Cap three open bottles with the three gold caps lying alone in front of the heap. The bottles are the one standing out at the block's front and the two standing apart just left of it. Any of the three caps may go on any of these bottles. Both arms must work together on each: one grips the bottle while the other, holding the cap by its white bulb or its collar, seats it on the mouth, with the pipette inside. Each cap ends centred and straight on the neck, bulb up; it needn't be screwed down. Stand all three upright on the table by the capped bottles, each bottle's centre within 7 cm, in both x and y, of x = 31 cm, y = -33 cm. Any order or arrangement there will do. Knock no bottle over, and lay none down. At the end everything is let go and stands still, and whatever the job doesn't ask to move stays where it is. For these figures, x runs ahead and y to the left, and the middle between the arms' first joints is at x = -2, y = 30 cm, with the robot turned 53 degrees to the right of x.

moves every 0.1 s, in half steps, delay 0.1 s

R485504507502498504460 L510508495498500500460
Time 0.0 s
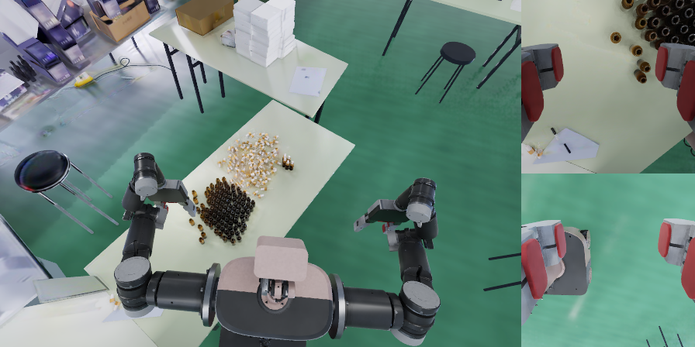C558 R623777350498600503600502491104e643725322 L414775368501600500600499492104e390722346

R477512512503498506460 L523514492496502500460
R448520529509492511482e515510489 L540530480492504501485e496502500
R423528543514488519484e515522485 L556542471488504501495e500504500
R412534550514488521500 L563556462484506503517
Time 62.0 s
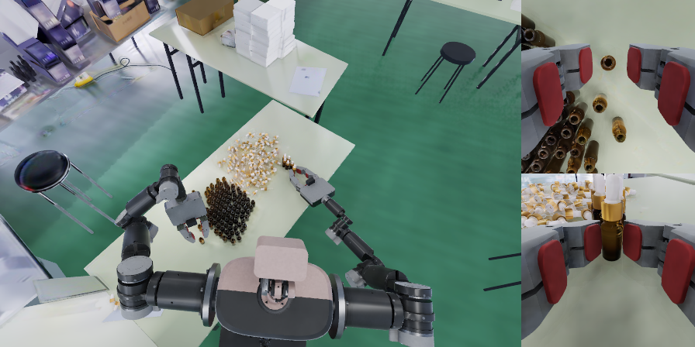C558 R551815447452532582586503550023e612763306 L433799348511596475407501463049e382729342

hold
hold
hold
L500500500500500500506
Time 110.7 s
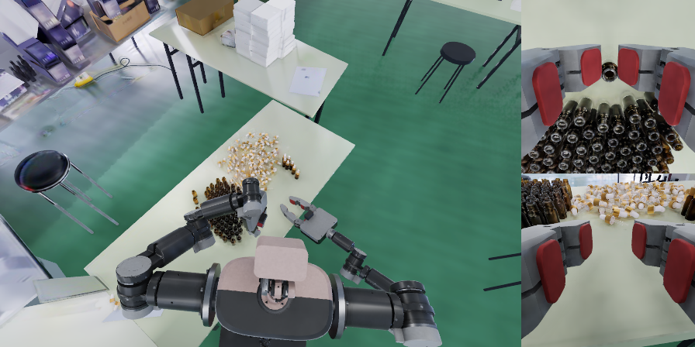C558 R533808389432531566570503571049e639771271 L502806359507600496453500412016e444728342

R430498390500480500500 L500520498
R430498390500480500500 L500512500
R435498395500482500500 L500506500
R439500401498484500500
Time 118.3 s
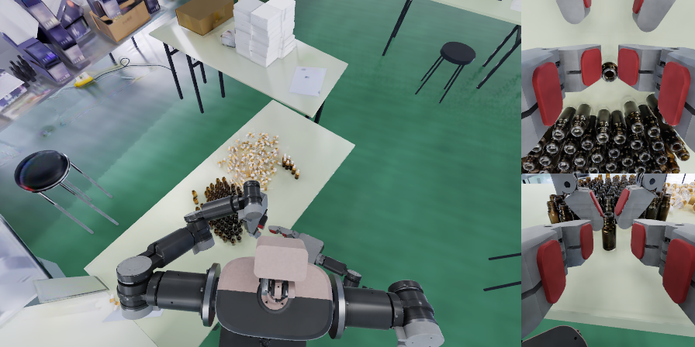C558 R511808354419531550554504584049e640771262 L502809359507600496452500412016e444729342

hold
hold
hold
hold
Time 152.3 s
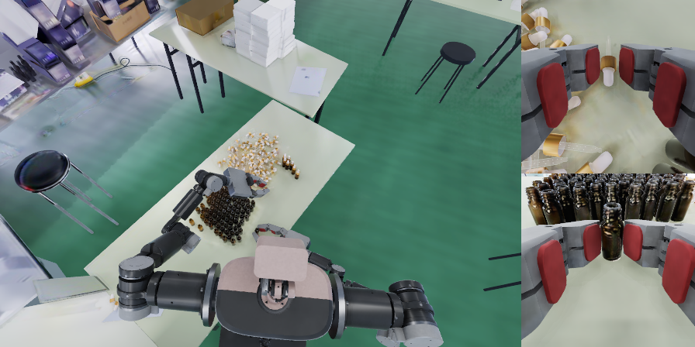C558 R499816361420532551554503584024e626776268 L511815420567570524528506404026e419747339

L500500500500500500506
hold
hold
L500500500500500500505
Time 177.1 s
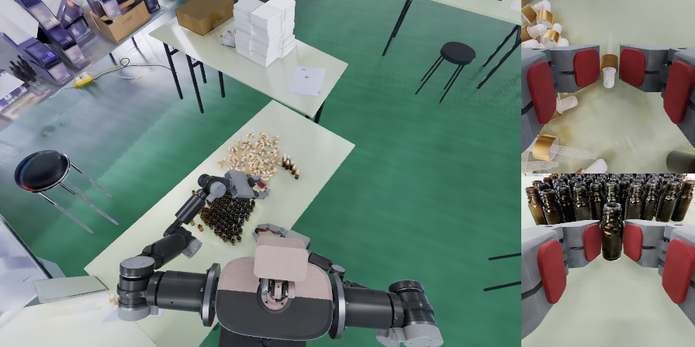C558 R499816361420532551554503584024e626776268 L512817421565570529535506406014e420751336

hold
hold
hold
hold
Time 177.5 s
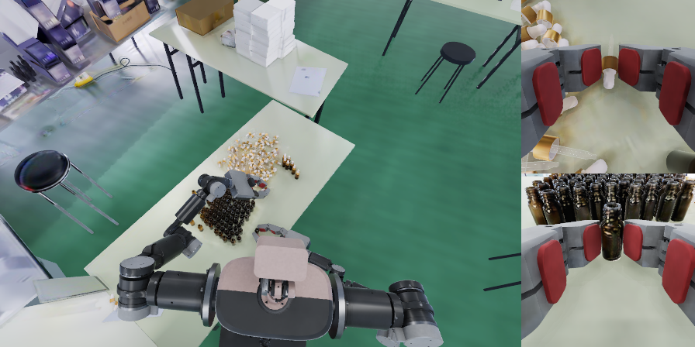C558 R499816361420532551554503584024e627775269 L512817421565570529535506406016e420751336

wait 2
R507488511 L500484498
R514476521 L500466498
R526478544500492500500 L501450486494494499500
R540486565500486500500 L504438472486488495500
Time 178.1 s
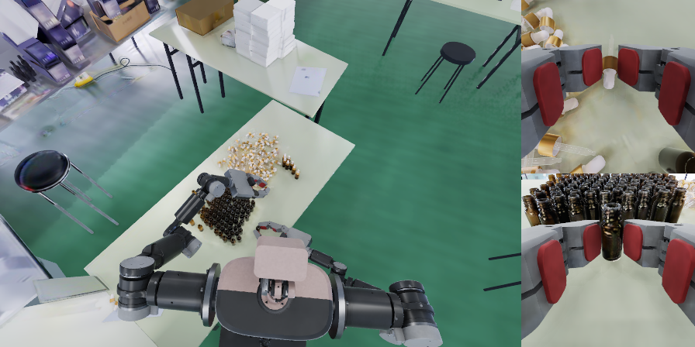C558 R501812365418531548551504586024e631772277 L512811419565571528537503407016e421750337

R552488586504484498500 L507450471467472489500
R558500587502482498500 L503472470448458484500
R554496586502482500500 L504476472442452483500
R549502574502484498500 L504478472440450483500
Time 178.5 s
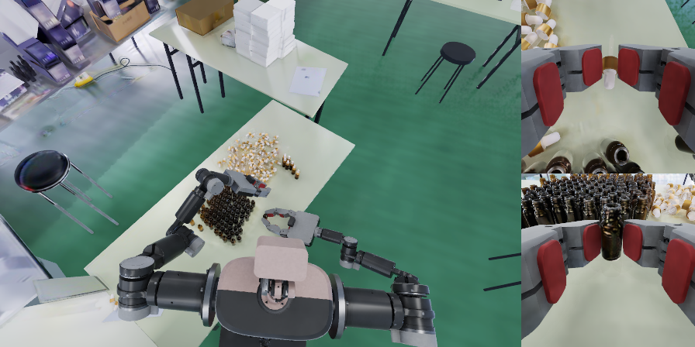C558 R512811382412531536539503592023e639762297 L512803412565573522560468427016e424748337

R530510546500492498500 L506476471440450483500
R512510523 L506476471438450485500
R502508504e483514493 L507476471439448487500
Re487516489 L506476471439448489500e509478511
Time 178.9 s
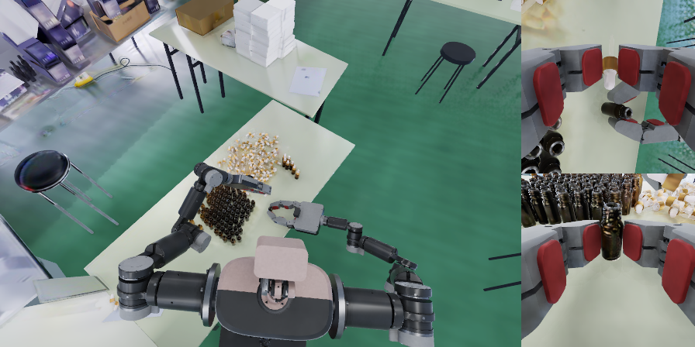C558 R516813388411532533536503593023e638757306 L513799406566574513575437479016e429744338

R503500506 L506478471439448493500e503474514
L504478472439448495500
L506478471439448495500
L504478472440448497500
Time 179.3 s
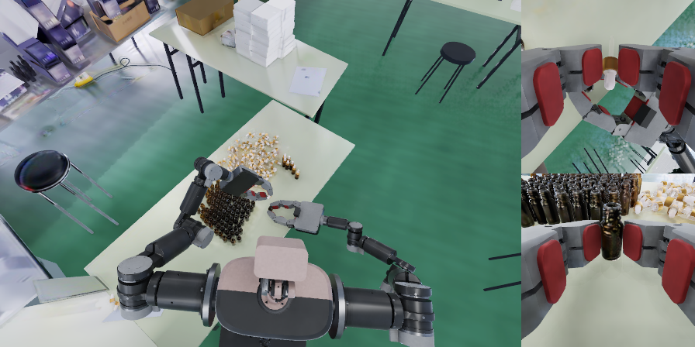C558 R516813388411532533536503593023e636759304 L514795399565576504568439541016e432738341

Re489510493 L504476472440448499500
Re489512491 L506476471438448499500e497470514
L506476471440448503500e493470515
L502480472440448505500
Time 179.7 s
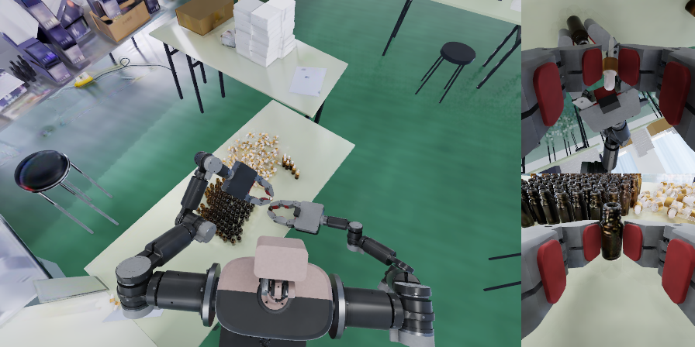C558 R516813388411532533536503593023e636760304 L514790393565576495540472587016e435732342

L504484476448456505500
L504488480456462506500
L503504488474478502500
L502520496492492501500e482514504
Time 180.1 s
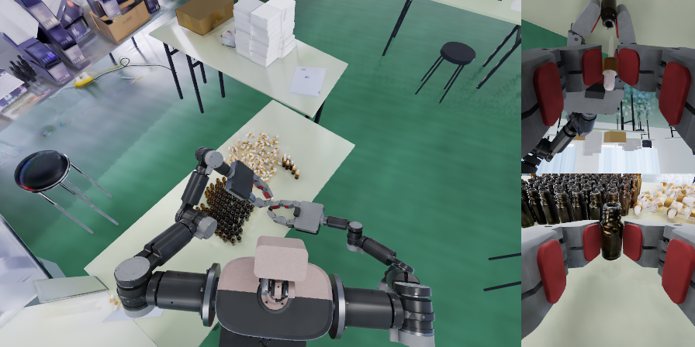C558 R516813388411532533536503593023e635760303 L515788388565575488515503599016e435728344

L500516498e482514504
Re492506495 L496508498
Re492506497
hold
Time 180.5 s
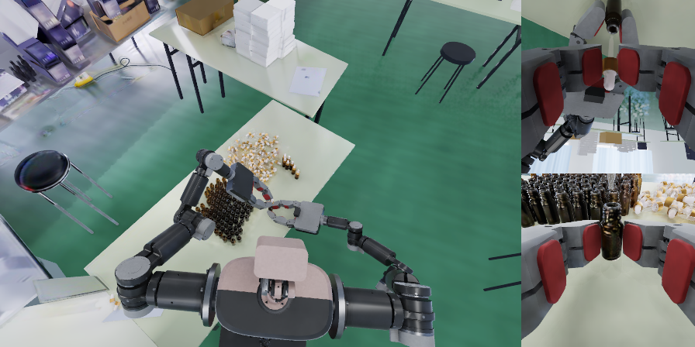C558 R516813388411532533536503593023e635761303 L514791388565575488513504599016e434730344

hold
hold
hold
hold
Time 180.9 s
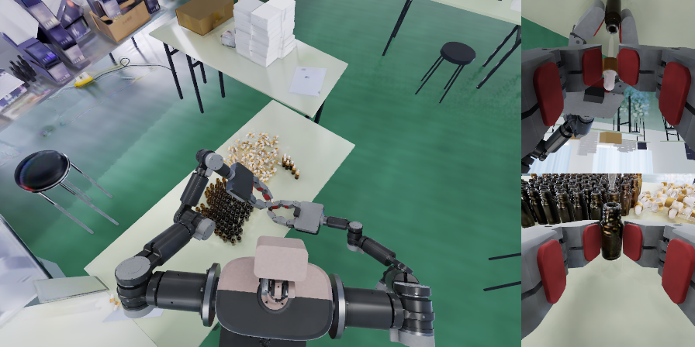C558 R516813388411532533536503593023e635761303 L514791388565575488513504599016e434730344

hold
hold
L498504500499502494500
L498510502499502490500
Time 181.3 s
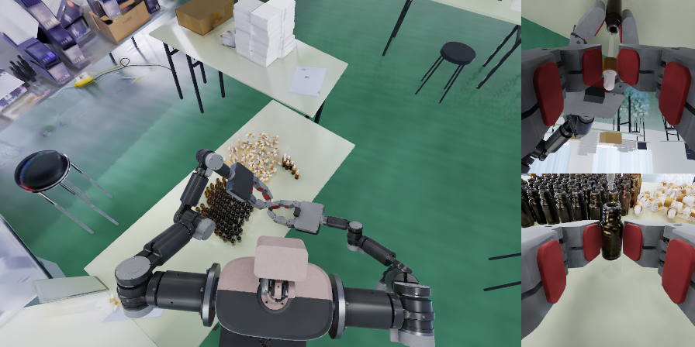C558 R516813388411532533536503593023e635761303 L515790388566574488514504599016e433730344

L496514502
L498514500
L500514498
L500516498e484510501
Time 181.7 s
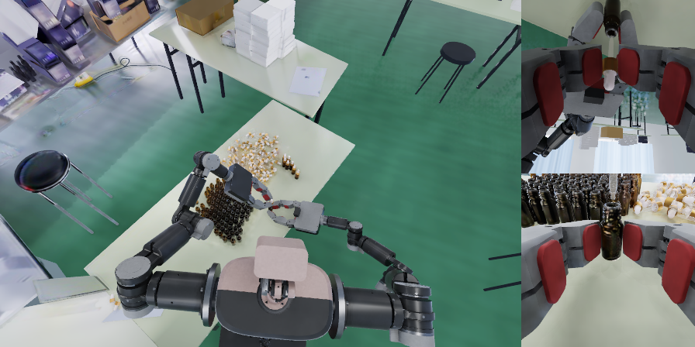C558 R516813388411532533536503593023e635761303 L514793388568572487514504599016e431732344

L500524500e482510504
L498530498
L500530498
L500528498
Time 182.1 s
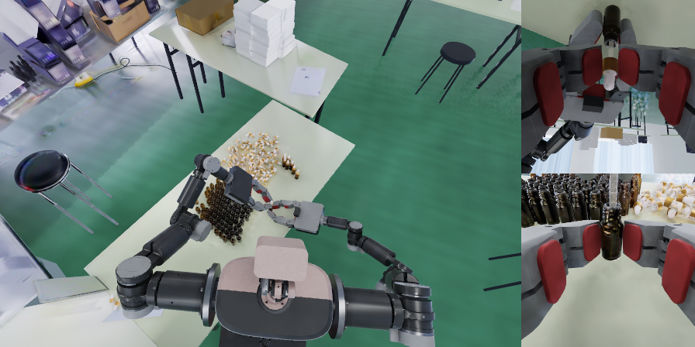C558 R516813388411532533536503593023e635761303 L515798388568572488514504599016e429734343

L500524500
L500522500
L500520498
L498516500
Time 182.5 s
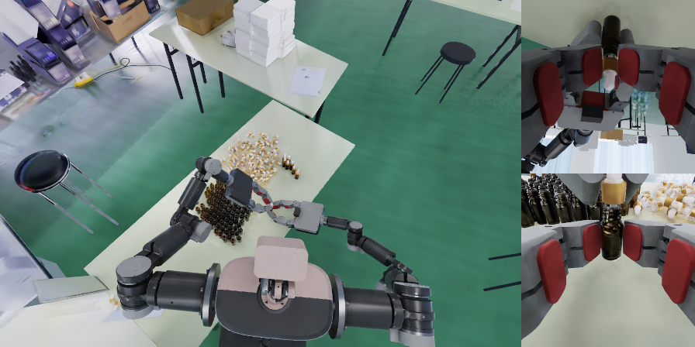C558 R516813388411532533536503593024e635761303 L515803388568572487514504599016e429736343

L498512500e488502503
L500510500e488502503
L498508500
hold
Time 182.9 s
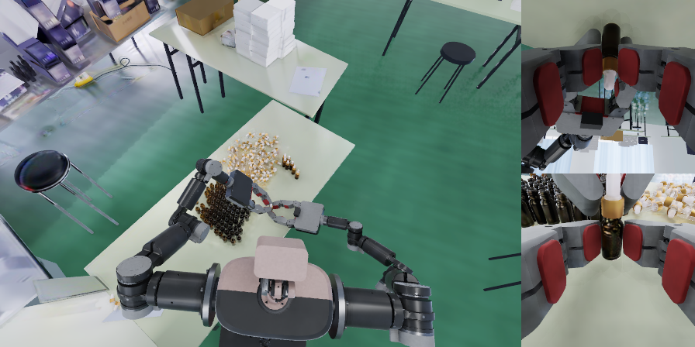C558 R516813388411532533536503593023e635761303 L514806388568572488514504599016e428736343

hold
hold
L500498500500500500535
R500498500 L500496498500500500535
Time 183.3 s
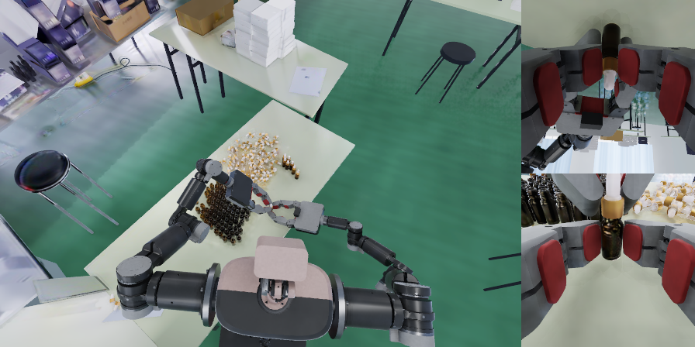C558 R516813388411532533536502593023e635761303 L514806388568572488514504599038e428736343

L500498500500500500511
hold
L494482501
L486466501
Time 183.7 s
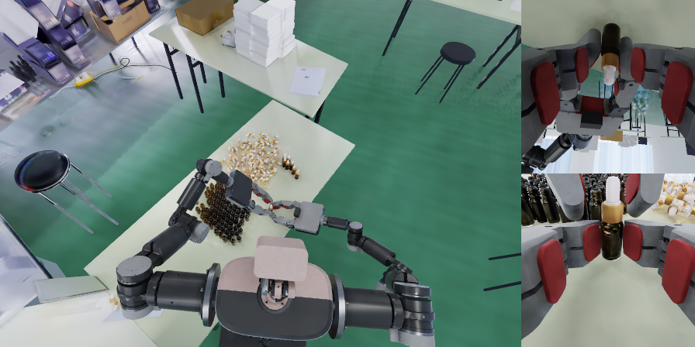C558 R516813388411532533536503593023e635761303 L514804388568572487514504599050e427735344

L482436504
L480410506
R511498509 L485426507
R524494518 L490450505
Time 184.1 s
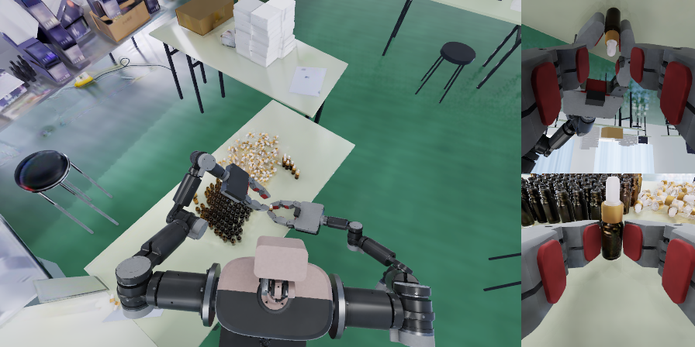C558 R516812388411532533536503593023e635761303 L510789389568572488514504599049e426732345

R546492542502510500500 L496474502
R566494562502520500500 L500494500
R579498573500530500500
R583500581500540500500
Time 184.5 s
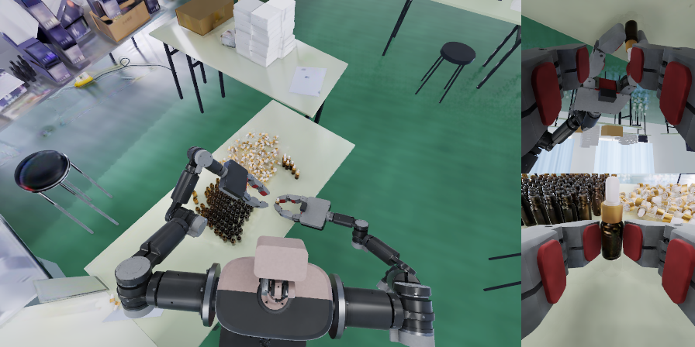C558 R529811401417531546549502587023e637761300 L509786389568572488514504599047e425730346

R583500581500542500500 Le490498503
R583502581498542500500 L500500500500500500506e490498503
R583502581498542500500
R581500581500540500500
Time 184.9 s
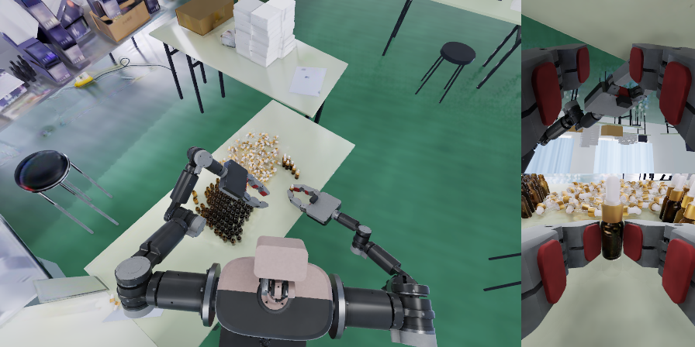C558 R549811420436532570574503567023e636766293 L509786389568572488514504599046e425730347

R564504569500532500500
R547506556500526500500
R521512536500514500500
R498518518
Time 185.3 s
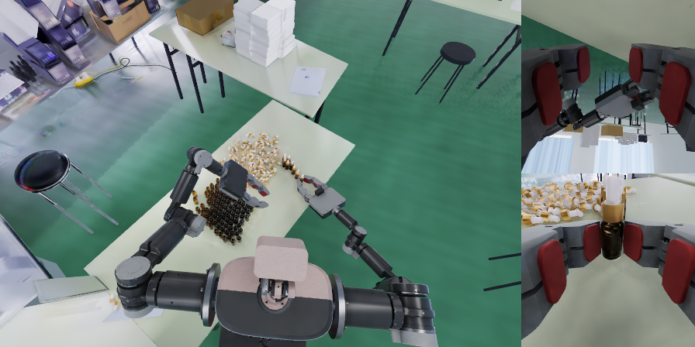C558 R560813432451532581586503551023e628769291 L509786389568572487514504599045e424730347

R499516510 L500500500500500500505
R498508504
R500506500
hold
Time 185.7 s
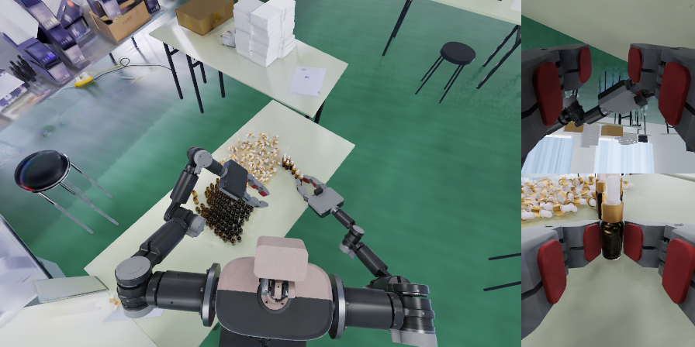C558 R559815433451532581586503551023e624770292 L509786389568572487514504599044e424730347

L500500500500500500506
hold
hold
hold
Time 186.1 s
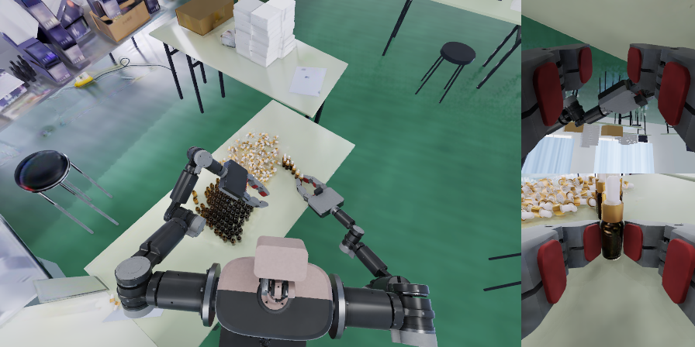C558 R559815433451532581586503551023e624770292 L509786389568572487514504599048e424730347

hold
hold
hold
L500500500500500500505
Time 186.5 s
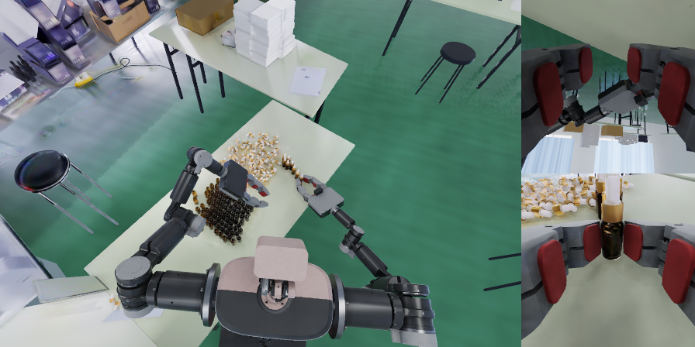C558 R559815433451532581586503551023e624770292 L509786389568572487514504599051e424730347

hold
hold
hold
L500500500500500500506
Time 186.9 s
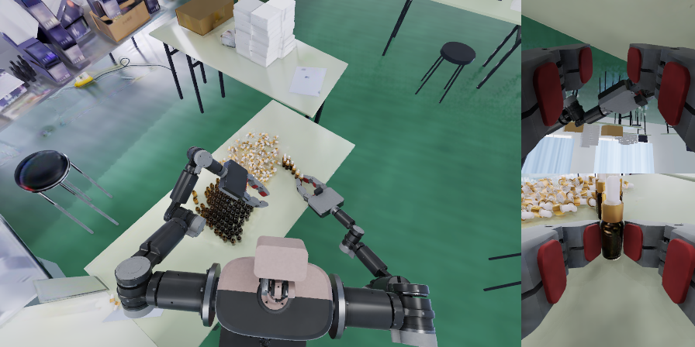C558 R559815433451532581586503551023e624770292 L509786389568572487514504599050e424730347

hold
hold
hold
hold
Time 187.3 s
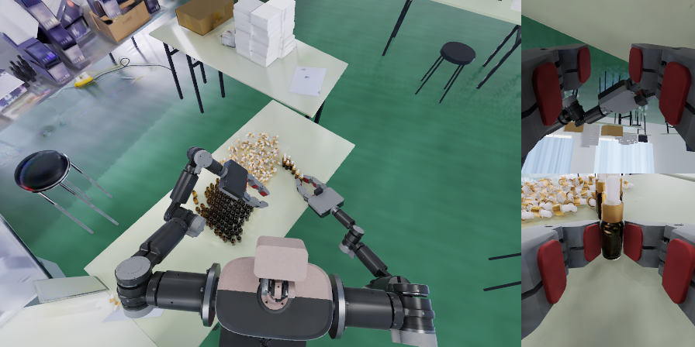C558 R559815433451532581586503551023e624770292 L509786389568572487514504599051e424730347

hold
hold
L500500500500500500506
hold
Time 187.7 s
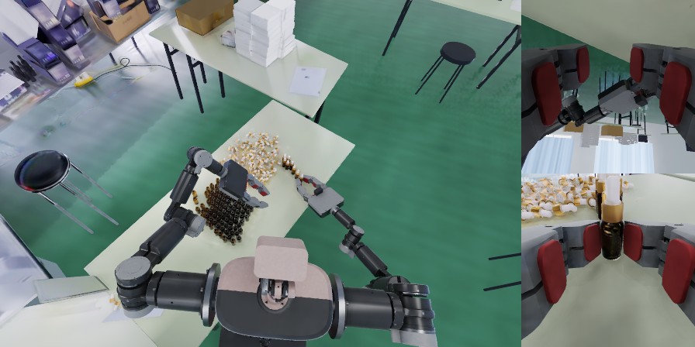C558 R559815433451532581586503551023e624770292 L509786389568572487514504599050e424730347

hold
hold
hold
hold
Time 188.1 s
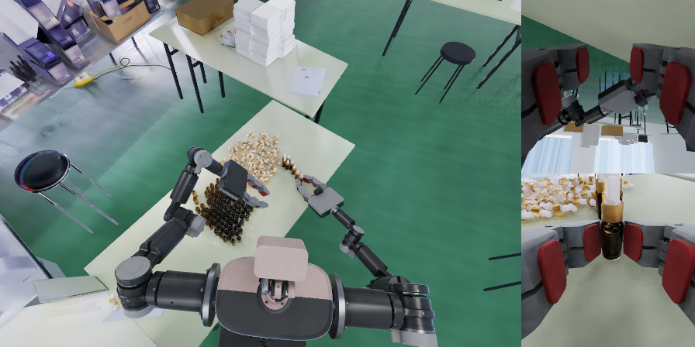C558 R559815433451532581586503551023e624770292 L509786389568572487514504599049e424730347

hold
L500500500500500500505
hold
hold
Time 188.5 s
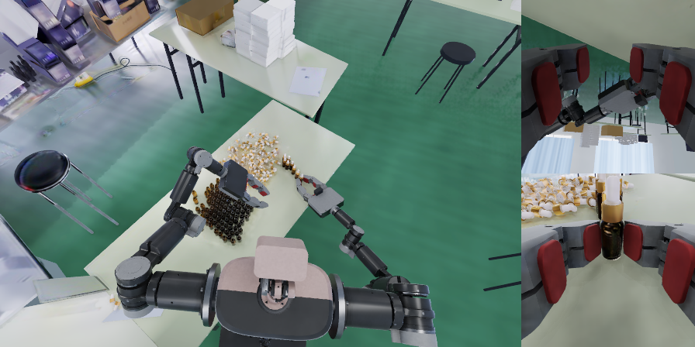C558 R559815433451532581586503551023e624770292 L509786389568572487514504599047e424730347

hold
L500500500500500500505
hold
hold
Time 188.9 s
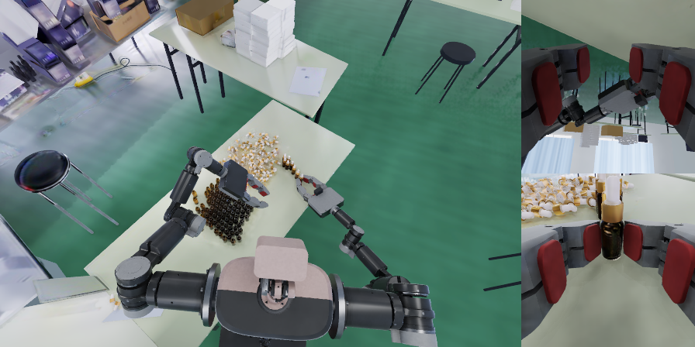C558 R559815433451532581586503551023e624770292 L509786389568572487514504599045e424730347

hold
L500500500500500500505
hold
hold
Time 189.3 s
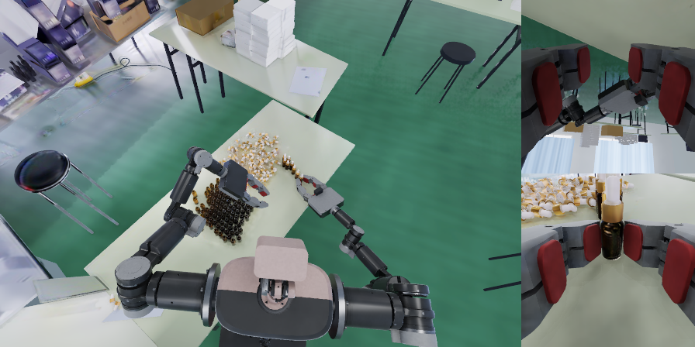C558 R559815433451532581586503551023e624770292 L509786389568572487514504599044e424730347

L500500500500500500506
hold
hold
hold
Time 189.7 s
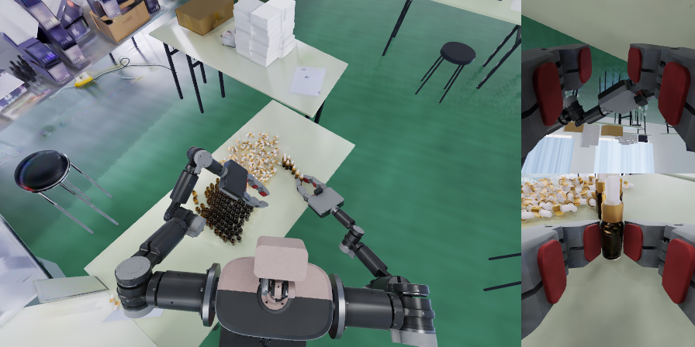C558 R559815433451532581586503551023e624770292 L509786389568572487514504599045e424730347

L500500500500500500505
hold
hold
hold
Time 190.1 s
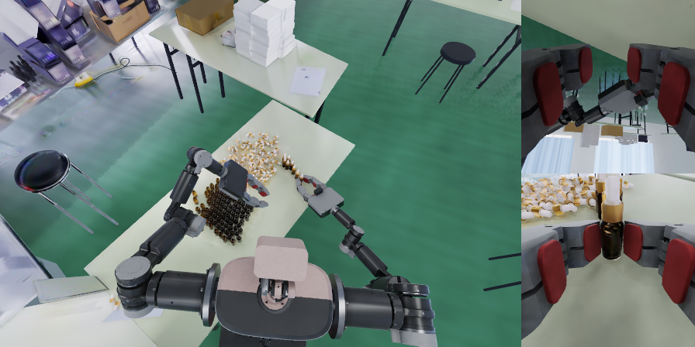C558 R559815433451532581586503551023e624770292 L509786389568572487514504599048e424730347

hold
hold
hold
L500500500500500500506
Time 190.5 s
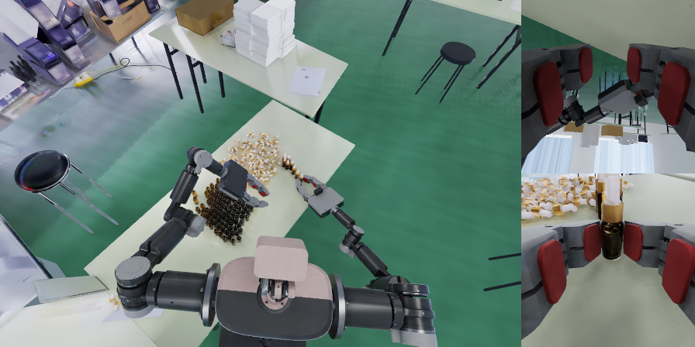C558 R559815433451532581586503551023e624770292 L509786389568572487514504599051e424730347

L500500500
hold
hold
L500500500500500500505
